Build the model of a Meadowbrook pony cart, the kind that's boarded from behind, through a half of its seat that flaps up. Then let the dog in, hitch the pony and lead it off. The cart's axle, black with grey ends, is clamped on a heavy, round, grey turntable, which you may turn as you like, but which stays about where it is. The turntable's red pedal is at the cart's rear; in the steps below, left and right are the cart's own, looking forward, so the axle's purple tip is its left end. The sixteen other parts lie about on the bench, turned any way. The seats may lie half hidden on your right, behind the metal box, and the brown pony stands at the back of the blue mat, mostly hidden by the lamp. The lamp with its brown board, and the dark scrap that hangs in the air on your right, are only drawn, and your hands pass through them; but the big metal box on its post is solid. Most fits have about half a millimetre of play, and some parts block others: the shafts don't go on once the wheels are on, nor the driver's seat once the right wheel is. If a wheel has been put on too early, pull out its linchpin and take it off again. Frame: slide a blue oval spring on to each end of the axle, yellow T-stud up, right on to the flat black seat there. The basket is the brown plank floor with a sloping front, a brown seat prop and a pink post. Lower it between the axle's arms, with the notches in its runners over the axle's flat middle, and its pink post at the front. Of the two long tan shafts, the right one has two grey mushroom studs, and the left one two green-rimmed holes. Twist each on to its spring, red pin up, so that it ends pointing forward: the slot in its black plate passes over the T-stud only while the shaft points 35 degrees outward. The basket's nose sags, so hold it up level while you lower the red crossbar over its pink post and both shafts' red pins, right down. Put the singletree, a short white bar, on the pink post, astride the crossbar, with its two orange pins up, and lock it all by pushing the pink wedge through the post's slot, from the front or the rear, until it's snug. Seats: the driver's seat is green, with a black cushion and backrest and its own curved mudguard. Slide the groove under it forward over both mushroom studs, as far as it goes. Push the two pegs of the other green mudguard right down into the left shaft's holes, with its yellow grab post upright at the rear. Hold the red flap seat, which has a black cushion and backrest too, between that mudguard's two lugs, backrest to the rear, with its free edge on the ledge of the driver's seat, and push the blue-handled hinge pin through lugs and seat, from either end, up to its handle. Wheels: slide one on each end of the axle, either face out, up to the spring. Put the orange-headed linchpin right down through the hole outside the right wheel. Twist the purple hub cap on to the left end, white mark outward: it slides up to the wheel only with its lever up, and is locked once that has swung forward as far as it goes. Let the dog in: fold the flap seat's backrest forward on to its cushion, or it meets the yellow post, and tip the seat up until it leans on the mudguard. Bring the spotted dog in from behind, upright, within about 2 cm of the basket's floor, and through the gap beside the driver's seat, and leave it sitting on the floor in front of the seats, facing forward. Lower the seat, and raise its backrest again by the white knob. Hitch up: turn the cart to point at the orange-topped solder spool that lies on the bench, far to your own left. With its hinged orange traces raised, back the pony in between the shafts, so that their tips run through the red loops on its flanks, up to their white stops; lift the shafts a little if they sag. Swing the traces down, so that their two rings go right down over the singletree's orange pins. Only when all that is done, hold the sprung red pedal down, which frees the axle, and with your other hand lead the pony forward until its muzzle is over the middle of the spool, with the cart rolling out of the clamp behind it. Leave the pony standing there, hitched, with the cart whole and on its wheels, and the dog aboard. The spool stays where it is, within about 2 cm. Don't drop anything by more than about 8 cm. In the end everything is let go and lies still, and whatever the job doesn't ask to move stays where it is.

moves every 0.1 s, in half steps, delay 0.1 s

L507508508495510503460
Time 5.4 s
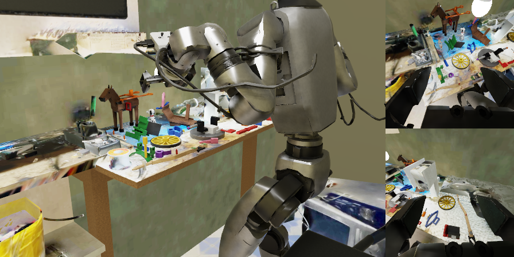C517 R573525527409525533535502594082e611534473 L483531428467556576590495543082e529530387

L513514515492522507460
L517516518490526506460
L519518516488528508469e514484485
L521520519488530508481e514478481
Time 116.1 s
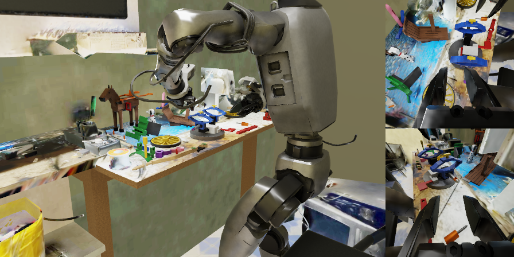C517 R536563500416530454452501588037e597514514 L498552468526569568592504461027e497499398

L489484534503496503500
L487484534503496503500
L483484531503494505500
L483484531503494505500
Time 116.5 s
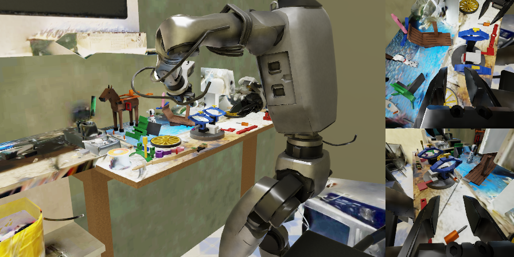C517 R536563500416530454452501588037e597514514 L498550473525568569592505462027e496500400

L483484533503494505500
L487488522
L489490524
L490492528502496502500
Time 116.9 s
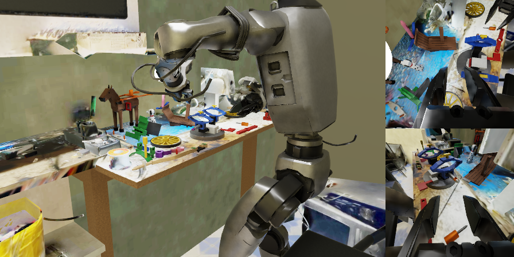C517 R536563500416530454452501588037e597514514 L496549477522568570593507464027e494502403

L490492539503496503500
L490494537503494505500
L490492537503496505500
L488492536501496504500
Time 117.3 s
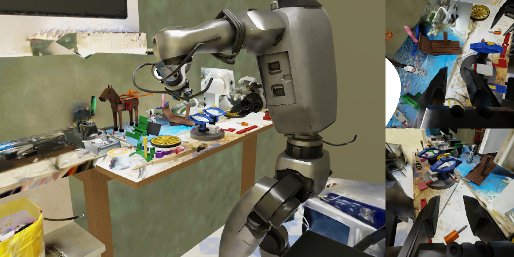C517 R536563500416530454452501588037e597514514 L495549483520567571594508466027e492505408

L488494536
L491496525501496504500
L493498525501496504500
L496496530
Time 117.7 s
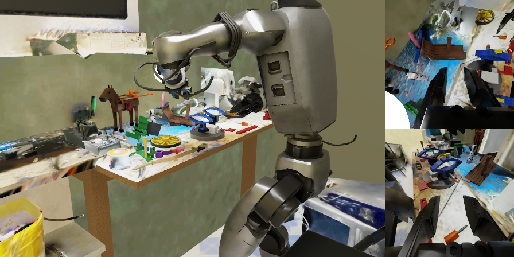C517 R536563500416530454452501588037e597514514 L494549487519568571594508468027e491507412

L500496539
L496498536501498506500e497520534
L496498536501496506500e499520535
L494494538503496507500
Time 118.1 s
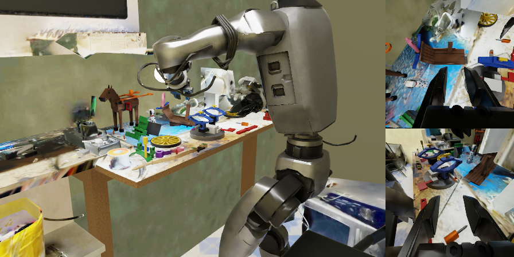C517 R536563500416530454452501588037e597514514 L495550493518568571594508468027e491510417

L492494535501496506500
L492490529503498507500
L495496525501498506500
L497498522
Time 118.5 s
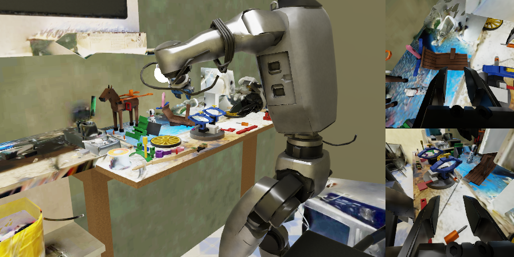C517 R536563500416530454452501588037e597514514 L495551497516569571595509470027e491512422

L503498525
L499498522
L499498522
L499496522503500507500
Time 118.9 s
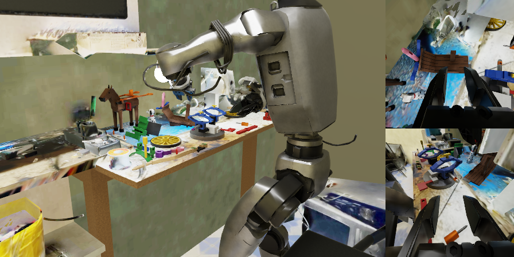C517 R536563500416530454452501588037e597514514 L496553500516570570595509470027e491513425

L499494522503500507500
L500492520
L499494516
L499492516
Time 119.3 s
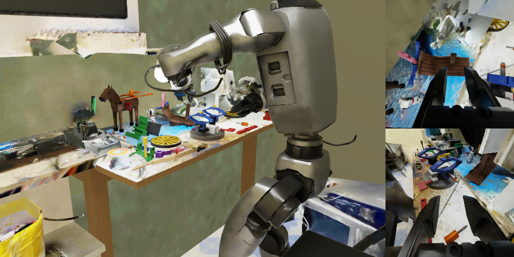C517 R536563500416530454452501588037e597514514 L497554502515570570595509471027e491514427

L499492516
L499490516
L499490516
L500490518
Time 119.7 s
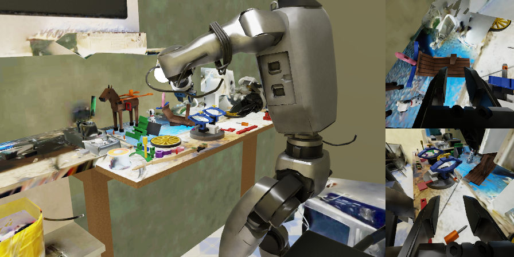C517 R536563500416530454452501588037e597514514 L497555503514570570595509471027e492515429

L500490518
L500488518
L499488516503502505500
L499488516503502505500
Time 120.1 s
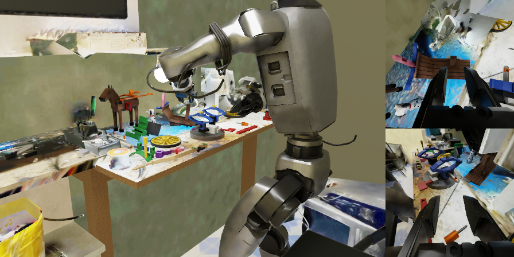C517 R536563500416530454452501588037e597514514 L497555505514571569595509471027e492515430

L501490516
L501492516
L501490516
L499488514503500505500
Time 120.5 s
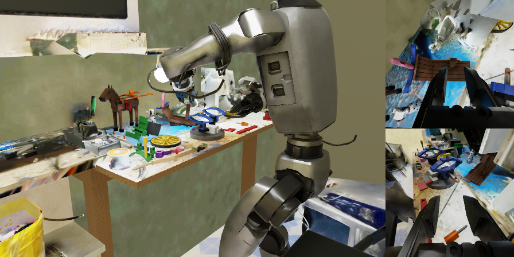C517 R536563500416530454452501588037e597514514 L498556506514571569595509471027e492515431

L499486512503500505500
L498486510503502505500
L500484510505502503500
L500484510505502503500
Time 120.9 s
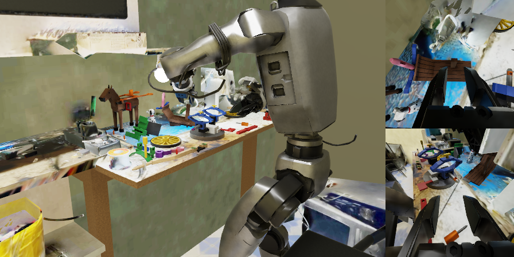C517 R536563500416530454452501588037e597514514 L497556506513571569595510471027e492515432

L500484510505502503500
L500486508
L500486508
L500486508
L500486508
L500486508
L500488508
L500488508
L500488508
L500488508
L500488508
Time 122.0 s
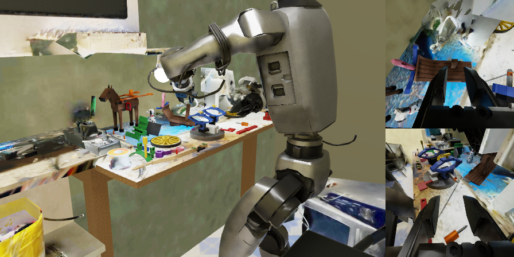C517 R536563500416530454452501588037e597514514 L497556506513571570595511471027e492515432

L501490506
L501492504
L502496502
hold
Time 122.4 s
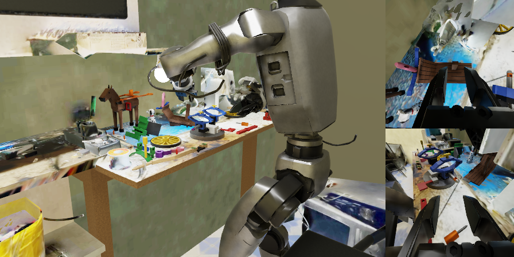C517 R536563500416530454452501588037e597514514 L497555507513570570595512471027e492515432

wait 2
L501504506
L500510508
L500514510
L496518507
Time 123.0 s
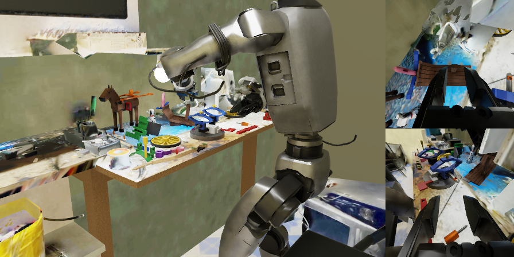C517 R536563500416530454452501588037e597514514 L498555508513569571595512470027e493515433

L499520506500500502500
L497518505
L498516502
L500518502
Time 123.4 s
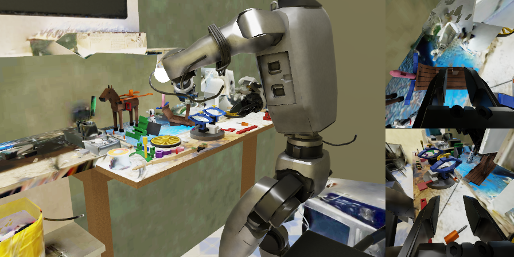C517 R536563500416530454452501588037e597514514 L498557510513569572594514470027e493517434

L500518500
L500518500
L498516500
L500516500
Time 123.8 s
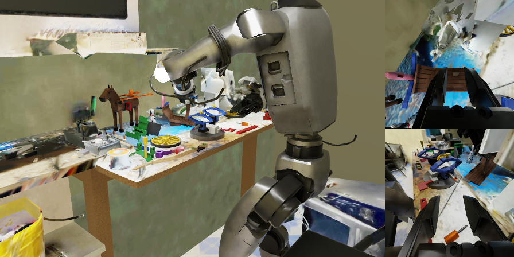C517 R536563500416530454452501588037e597514514 L498558511513569572594514470027e494517435

L500516500
L498514498
L498514498
L500514498
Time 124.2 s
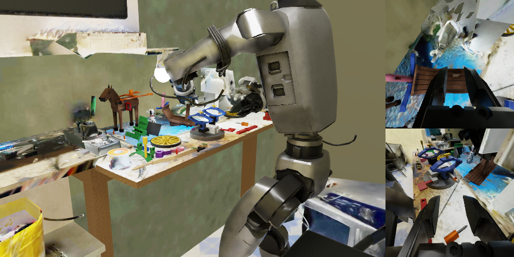C517 R536563500416530454452501588037e597514514 L498559512513568572594514470027e494518436

L500516498
L500516498
L500516500
L500518500
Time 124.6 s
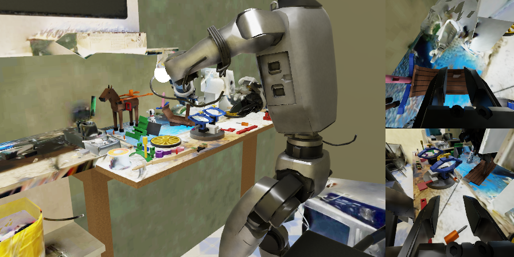C517 R536563500416530454452501588037e597514514 L498560513513568572594514470027e495518437

L500518498
L499514496
L501510496
L501510496
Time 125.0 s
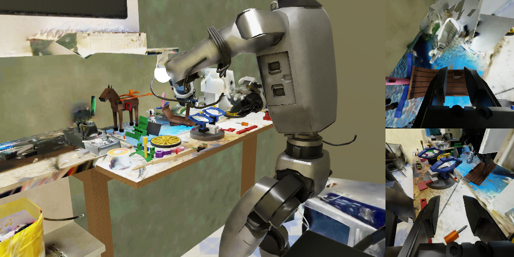C517 R536563500416530454452501588037e597514514 L498561513513568572595514470027e495519437

L499510496
L499508496
L501508496
L501508496
L501508496
L499508496
L499508496
L501508496
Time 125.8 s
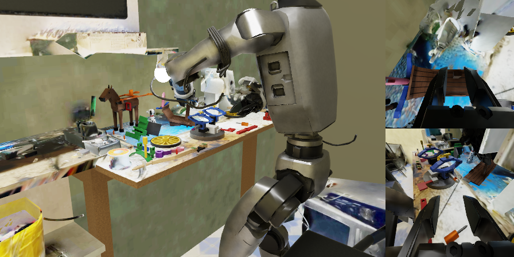C517 R536563500416530454452501588037e597514514 L498561513513569572595513470027e495519437

L501506496
L501506496
L501506496
L501506496
L501506496
L500504498
hold
L500502498500500500473
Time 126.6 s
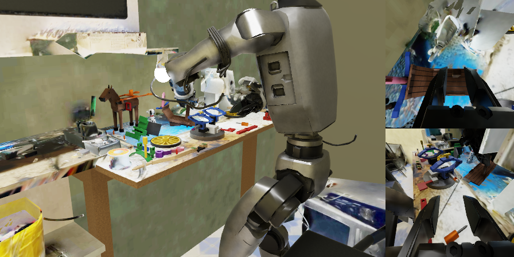C517 R536563500416530454452501588037e597514514 L498562513513569571595513470027e495519437

L500502498500500500473
L500500500500500500486
L500500500500500500489
L500500500500500500489
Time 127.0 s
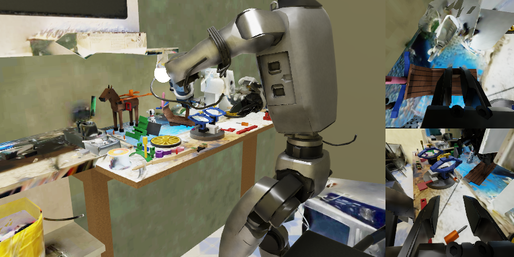C517 R536563500416530454452501588037e597514514 L498562512513569571595513470012e495519437

L500500500500500500489
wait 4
L500488500
L500476500
L500466500
L501460504
L501458504
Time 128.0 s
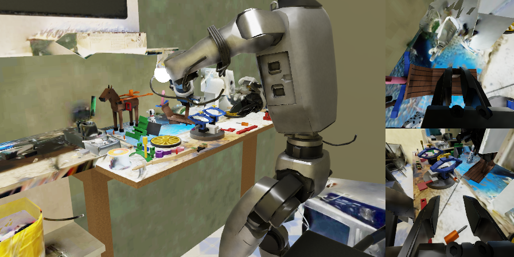C517 R536563500416530454452501588037e597514514 L498559512512570570594513470012e494517437

L501458504
L501456504
L501456504
L499456504
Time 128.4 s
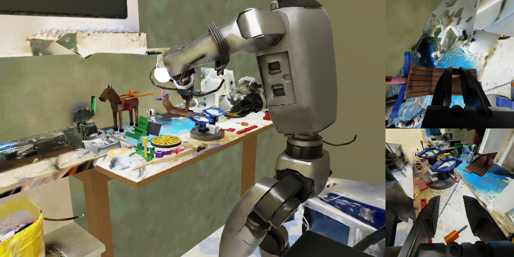C517 R536563500416530454452501588037e597514514 L498553512513570570594513470012e493514437

L499456504
L499464504
L502464500
L503462497
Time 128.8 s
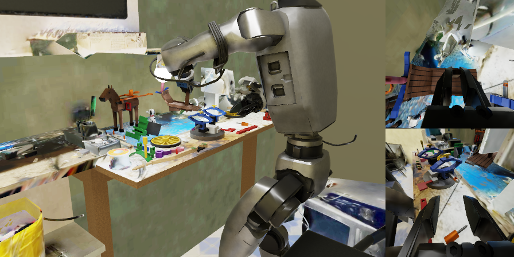C517 R536563500416530454452501588037e597514514 L498548512513570570594513470012e492512437

L505456495502502498490
L507456495
L505456495
L505458495
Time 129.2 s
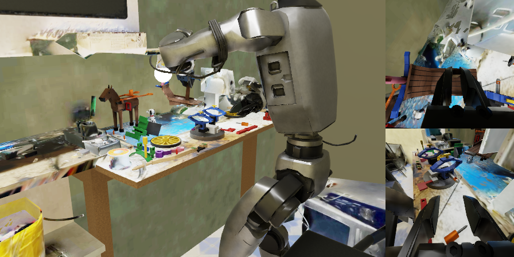C517 R536563500416530454452501588037e597514514 L499543511513570570594513469012e491509436

L505464497502502498490
L508472490503504497490
L514478481501506496490
L518480475501506496490e498506483
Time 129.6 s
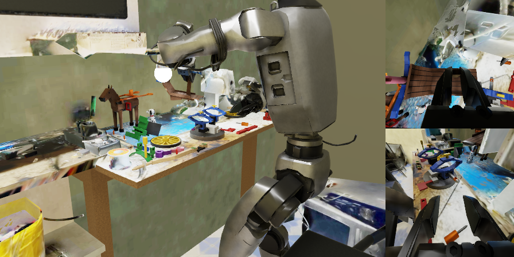C517 R536563500416530454452501588037e597514514 L500538508515570570594512468012e491507435

L522484474499506496490e499510484
L518482475501506496490
L516480475502506498490
L515486477501506496490
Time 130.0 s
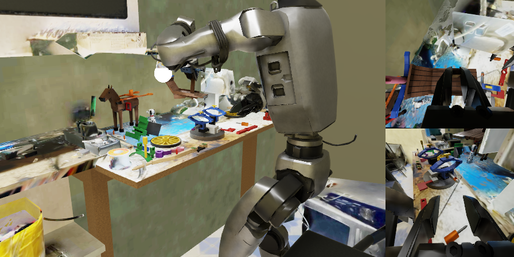C517 R536563500416530454452501588037e597514514 L503536503519570568593510464012e490508432

L519490478501506496490
L517494477501506496490
L518496473501506496490
L518494473501506496490
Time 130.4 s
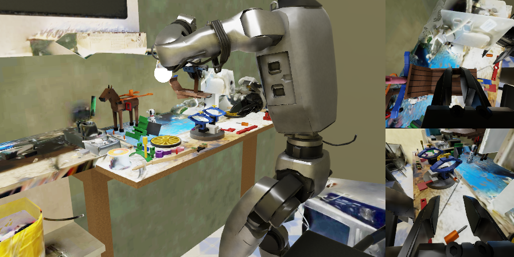C517 R536563500416530454452501588037e597514514 L506536499522571567592508461012e490508429

L520494472499506494490
L520494472499506494490
L518496475499506496490
L518498475501506496490
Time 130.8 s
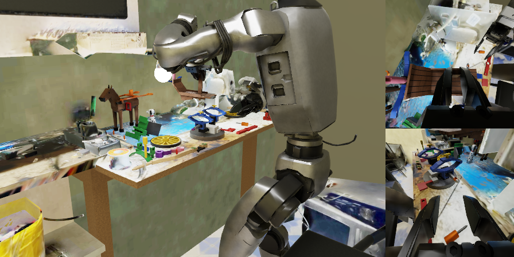C517 R536563500416530454452501588037e597514514 L509535494527571565590505457012e490508424

L518502475501506496490
L518504473501506496490
L520504476501508496490
L520504476501508496490
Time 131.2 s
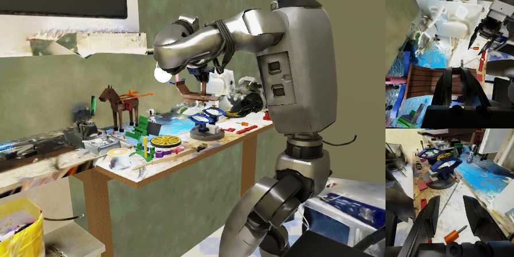C517 R536563500416530454452501588037e597514514 L512537489530571564589504454012e490508420

L519504478501506494490
L516502481501504496490
L511508488
L505512495
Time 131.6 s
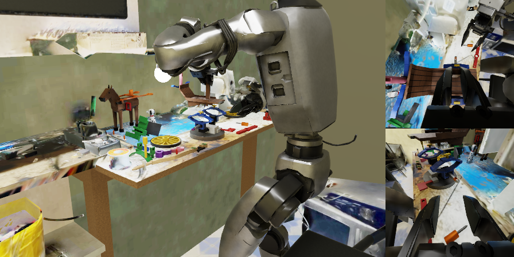C517 R536563500416530454452501588037e597514514 L515538486533570563587502451012e490509417

L500516498
L498518500
L498518500e505518497
L498516500
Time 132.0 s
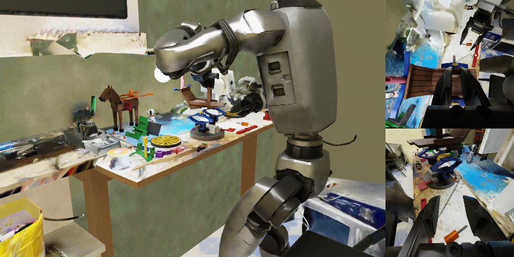C517 R536563500416530454452501588037e597514514 L515541485534570563587501451012e491510416

L498512500
L496508501
L500508502
L500510500
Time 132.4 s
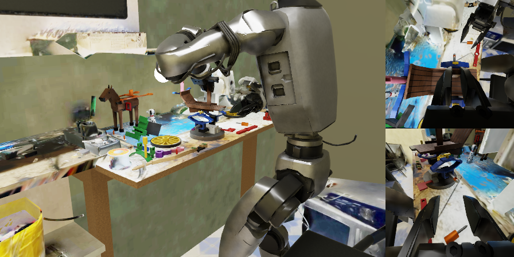C517 R536563500416530454452501588037e597514514 L515543485533570563587502451012e492512416

L500512498
L500510498
L500510500
L500510500
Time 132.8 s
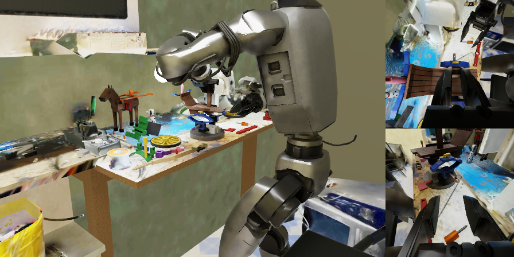C517 R536563500416530454452501588037e597514514 L515544485534570563587502451012e492513415

L500510498
L500510498
L500510500
L500510500
